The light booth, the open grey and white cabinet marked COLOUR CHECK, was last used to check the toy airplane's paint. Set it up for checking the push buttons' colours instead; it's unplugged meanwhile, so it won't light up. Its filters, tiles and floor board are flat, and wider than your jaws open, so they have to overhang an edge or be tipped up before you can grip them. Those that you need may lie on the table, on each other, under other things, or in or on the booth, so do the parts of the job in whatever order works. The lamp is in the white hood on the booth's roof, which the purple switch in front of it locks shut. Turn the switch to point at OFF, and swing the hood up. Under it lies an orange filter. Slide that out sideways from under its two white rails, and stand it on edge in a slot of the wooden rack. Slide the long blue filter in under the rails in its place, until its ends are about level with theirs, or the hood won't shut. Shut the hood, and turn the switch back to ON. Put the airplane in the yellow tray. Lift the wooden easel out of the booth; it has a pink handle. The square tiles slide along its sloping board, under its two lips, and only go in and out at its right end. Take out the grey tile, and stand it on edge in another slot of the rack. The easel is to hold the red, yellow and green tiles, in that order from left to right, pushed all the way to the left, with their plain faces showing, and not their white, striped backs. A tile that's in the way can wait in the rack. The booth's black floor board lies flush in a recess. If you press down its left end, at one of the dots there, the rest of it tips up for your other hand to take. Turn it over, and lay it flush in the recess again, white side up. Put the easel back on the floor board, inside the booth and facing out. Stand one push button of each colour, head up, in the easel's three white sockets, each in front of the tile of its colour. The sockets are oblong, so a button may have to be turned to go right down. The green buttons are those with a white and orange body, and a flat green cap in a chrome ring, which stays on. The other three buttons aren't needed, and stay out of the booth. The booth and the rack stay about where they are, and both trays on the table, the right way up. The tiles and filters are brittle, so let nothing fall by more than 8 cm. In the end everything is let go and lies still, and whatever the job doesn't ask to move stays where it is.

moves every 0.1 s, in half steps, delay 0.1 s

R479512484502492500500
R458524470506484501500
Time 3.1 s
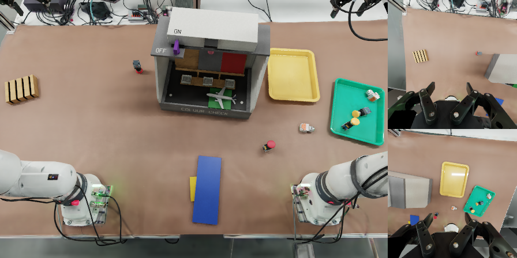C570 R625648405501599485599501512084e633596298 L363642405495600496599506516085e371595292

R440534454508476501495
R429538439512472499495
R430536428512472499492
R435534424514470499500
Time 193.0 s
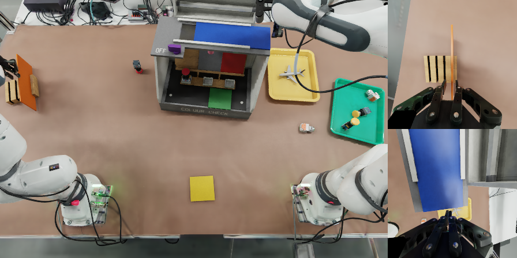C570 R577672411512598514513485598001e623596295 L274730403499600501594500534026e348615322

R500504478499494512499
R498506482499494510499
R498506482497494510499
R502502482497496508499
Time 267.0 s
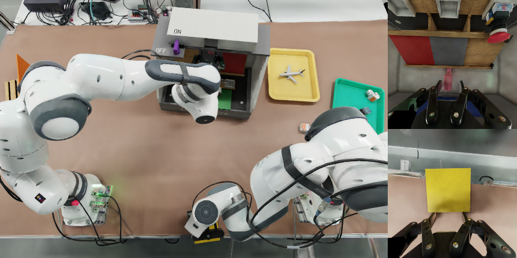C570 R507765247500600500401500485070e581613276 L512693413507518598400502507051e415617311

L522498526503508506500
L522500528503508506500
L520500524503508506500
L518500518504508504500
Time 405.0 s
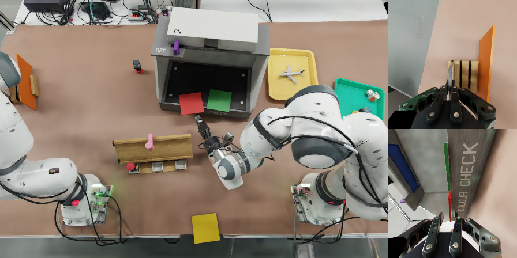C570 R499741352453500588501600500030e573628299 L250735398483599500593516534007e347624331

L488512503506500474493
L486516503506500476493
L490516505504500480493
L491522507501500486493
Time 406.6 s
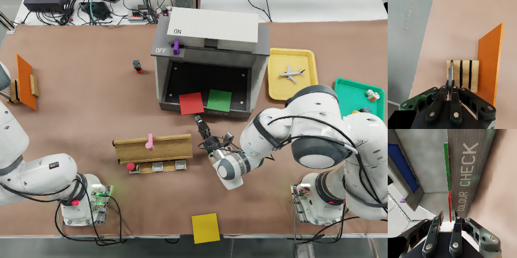C570 R499741352453500588500600500030e573628299 L247740398498600504594501534007e338628330

L497506506
hold
hold
hold
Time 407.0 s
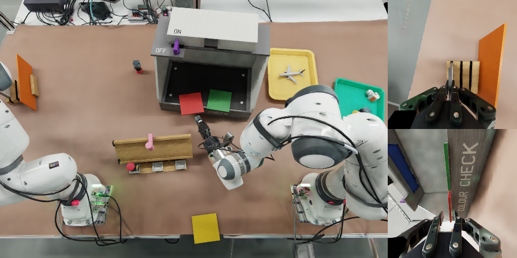C570 R499741352453500588500600500030e573628299 L247740398498600504594500534007e337630331

hold
L502500502500500502519
L502500502500500502519
L502500502500500502519
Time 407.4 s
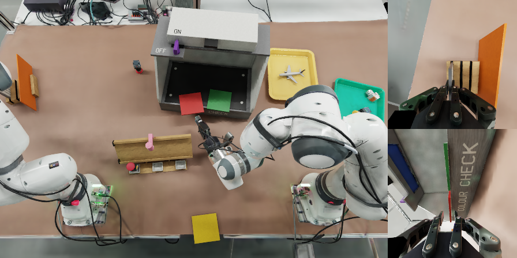C570 R499741352453500588500600500030e573628299 L248741399499600505594499534016e337630331

L494498495500500502509
L489496489
L487496489
L489496489
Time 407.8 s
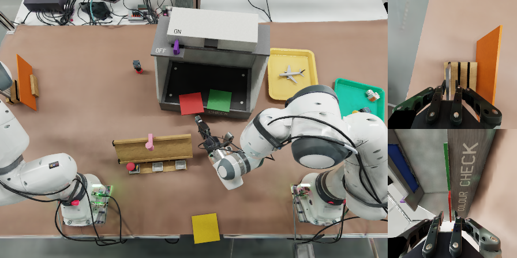C570 R499741352453500588500600500030e573628299 L248741400499600505594499534026e337630331

L493498489
L497498492
L500500496
L502500496
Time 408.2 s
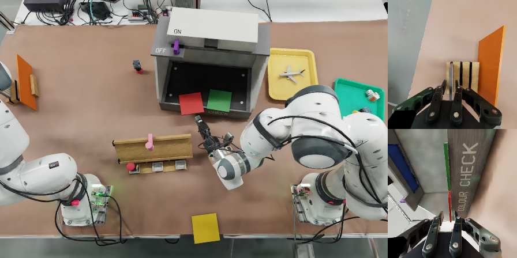C570 R499741352453500588500600500030e573628299 L247740399498600505594500535026e337629331

L504474496
L505448494
L513422493498500500500
L525404490498498500500
L554410483496494498500
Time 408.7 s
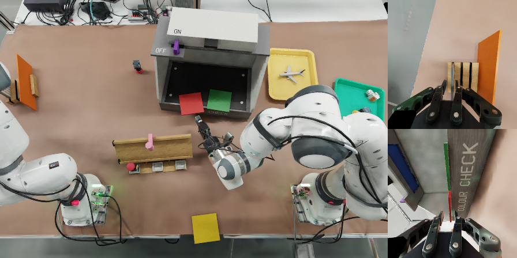C570 R499741352453500588500600500030e573628299 L246734399497600507594500535026e339627329

L579426473494490497500
L598442465494486497500
L608452459492486497500
L608454459494484499500
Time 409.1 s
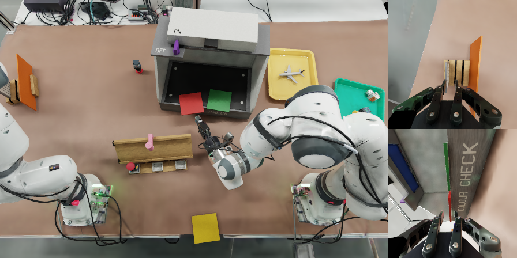C570 R499741352453500588500600500030e573628299 L256725398498600506592499539026e345619325

L604454459496484500500
L602454459496484500505
L602454459498484500505
L600454461498484502506
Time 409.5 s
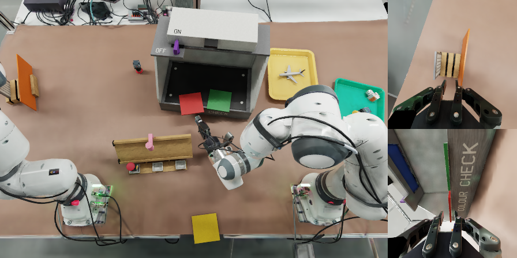C570 R499741352453500588500600500030e573628299 L269719395499600504589499546030e353610318

L600454461498484502500
L600454461498484500500
L600454461500484500500
L598454463500486500500
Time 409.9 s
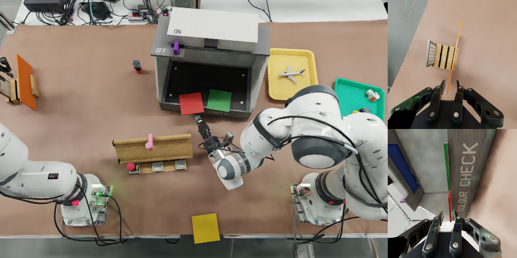C570 R499741352453500588500600500030e573628299 L285714390499600503584500554031e359602306

L598456463502486502500
L596456462502484502500
L596454462502484502500
L596454462502484500505
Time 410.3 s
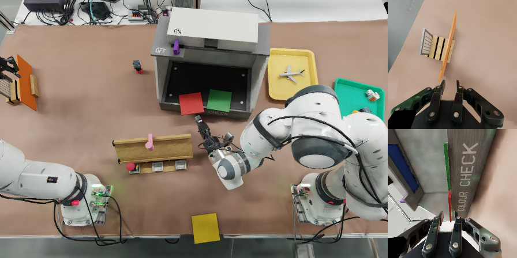C570 R499741352453500588500600500030e573628299 L298710386498600502580500560031e360596294

L594454464502484500505
L596454462502484500507
L596454460502484502500
L594454458502484502500
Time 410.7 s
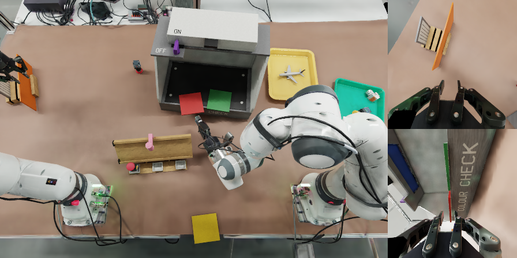C570 R499741352453500588500600500030e573628299 L310706383499600502576499565038e360594283

L594452456502484502500
L590454456500484502500
L588454454500484502500e509500402
L584456453500484504500
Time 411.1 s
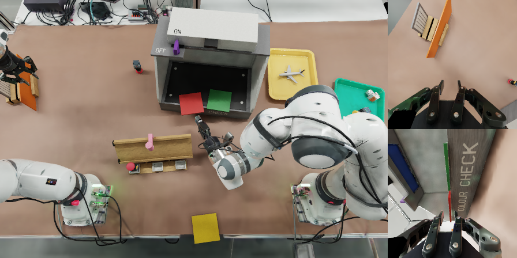C570 R499741352453500588500600500030e573628299 L325702379501600503571498571038e360593271

L579456451499482506500
L573458448499482508505
L571458448499482508505
L569458448499482508506
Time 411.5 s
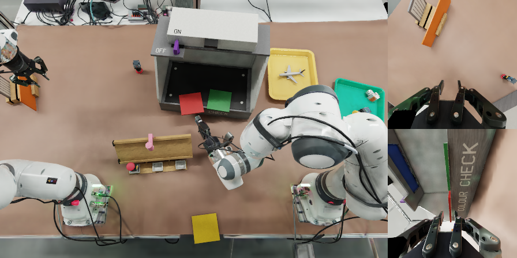C570 R499741352453500588500600500030e573628299 L340699374502600502565498576043e362593262

L569460448501480508500
L567462448501480508500
L567464446501480508500
L567464446501480508500
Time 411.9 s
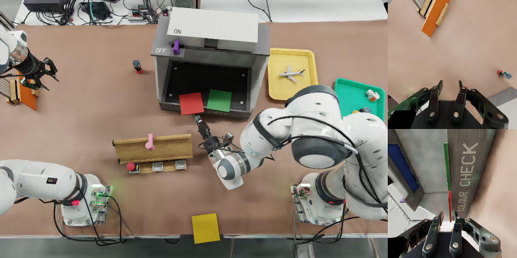C570 R499741352453500588500600500030e573628299 L353696369501600501559498581044e363595253

L569464446501480506500
L573466448502478504500
L577466449502478502500
L583468447502478502505
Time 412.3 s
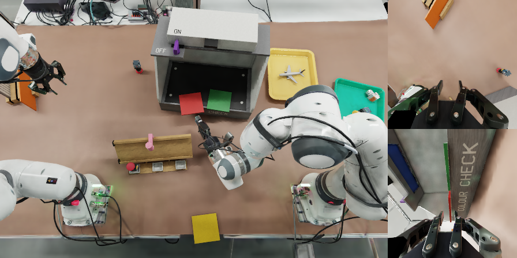C570 R499741352453500588500600500030e573628299 L364693363499600501552500585044e364597245

L585470447502478502505
L587470448502478500507
L585472447502478500500
L583474445502478500500
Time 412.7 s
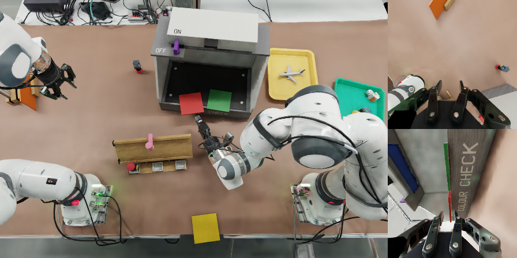C570 R499741352453500588500600500030e573628299 L379690356499600500544500590051e365600238

L583474445502478500500
L583476443502478500500
L581476443502478502500
L581478443502478502500
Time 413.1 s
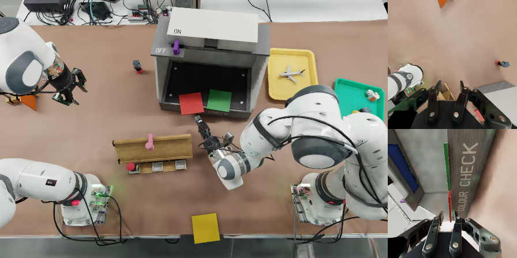C570 R499741352453500588500600500030e573628299 L392689349500600500536500593051e365602233

L579480443504478502500
L579482443504478500500e506530450
L577482443502478500500e508528453
L576484440502478502500
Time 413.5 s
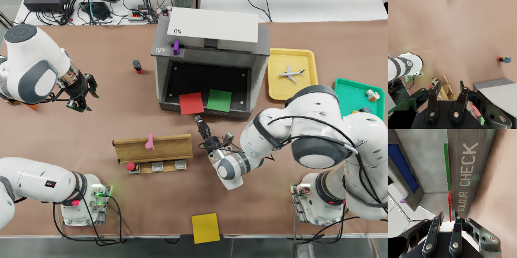C570 R499741352453500588500600500030e573628299 L403688343500600500529500596051e365604229

L574484440502478502500
L576486440502478502500
L576486440502478500500
L576488438502478500500
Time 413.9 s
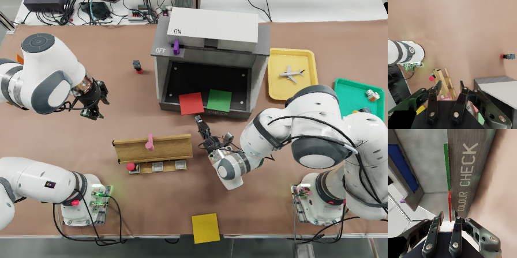C570 R499741352453500588500600500030e573628299 L415688335500600499520501598051e366606226

L576488438502478502500
L576488438502478502500
L576488438502478502500
L576486438502478502500
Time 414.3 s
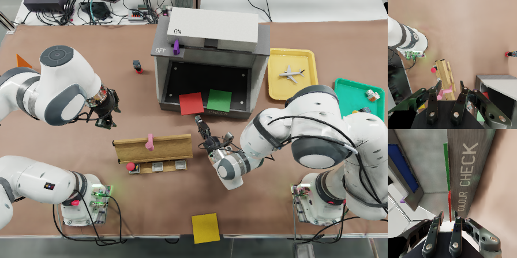C570 R499741352453500588500600500030e573628299 L427689327500600499511501599051e365607224

L576486438502478500500
L576488438502478500500
L576490437502478500500
L576492437502478502500
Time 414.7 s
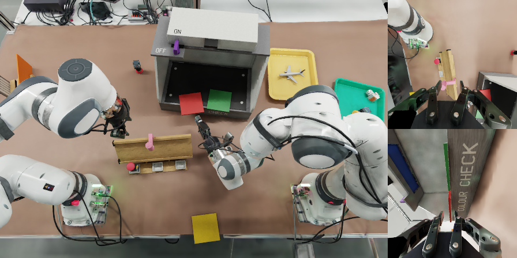C570 R499741352453500588500600500030e573628299 L440690318501600500501500600051e366608222

L574492440502480502500
L556492455500484502500
L545504466500488500500
L535514473498490500500
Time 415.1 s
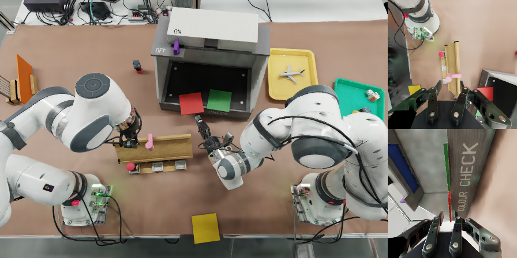C570 R499741352453500588500600500030e573628299 L448691311500600501495499600051e367609221

L532522477498490500500
L530524483498490500500
L521526488500492500500
L515524493500494500500e514498503
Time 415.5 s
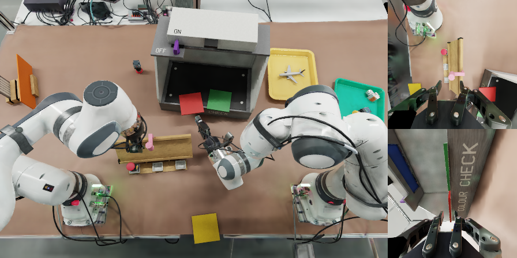C570 R499741352453500588500600500030e573628299 L450695309500600501493499600051e368609221

L510524495
L508522497
L508520499
L508520499
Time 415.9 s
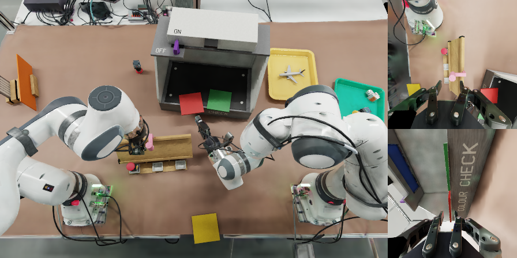C570 R499741352453500588500600500030e573628299 L450698309500600501492499600051e368609221

L508516499
L510510499
L510506499
L510502499
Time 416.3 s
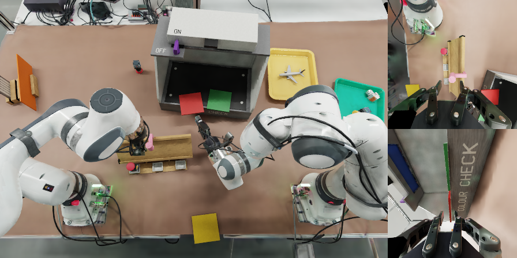C570 R499741352453500588500600500030e573628299 L450700309500600501492499600051e368609222

L510500499
L510500499
L508500501
L506500501
L504498502
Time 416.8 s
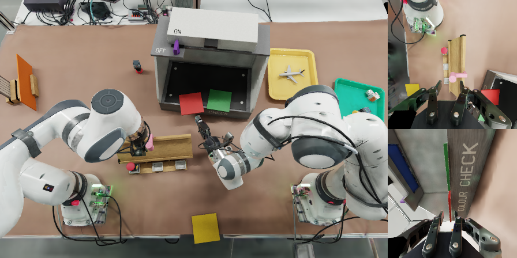C570 R499741352453500588500600500030e573628299 L451700308500600501491499600051e369609222

L504496502
L504496502
L504496500
hold
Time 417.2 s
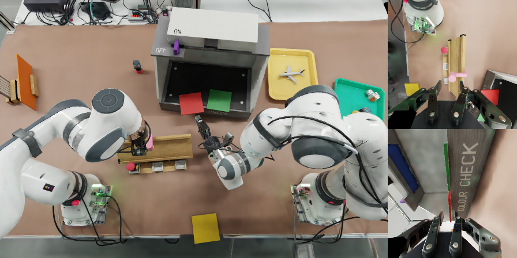C570 R499741352453500588500600500030e573628299 L452700309500600501490499600051e369609222

hold
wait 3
L500514502
L503528506498500500500
L503544506
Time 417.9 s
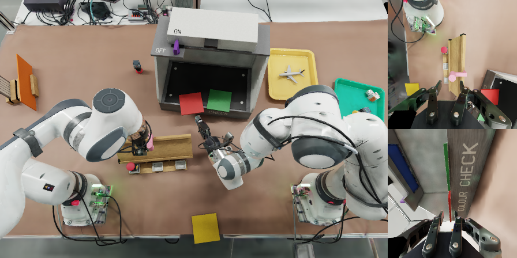C570 R499741352453500588500600500030e573628299 L452701309500600500490500600051e370608223

L503552508
L497546506
L495542506
L494536503
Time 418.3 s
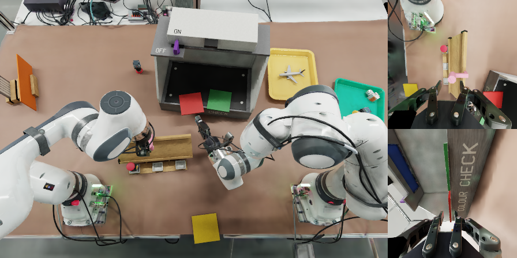C570 R499741352453500588500600500030e573628299 L453707309500600499490501599051e372606225

L493534505
L493526505
L493524505
L493524505
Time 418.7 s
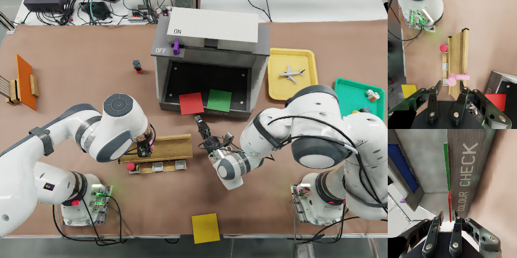C570 R499741352453500588500600500030e573628299 L453710309500600499490501599051e373605227

L493526505
L493528505
L491524505
L491518505
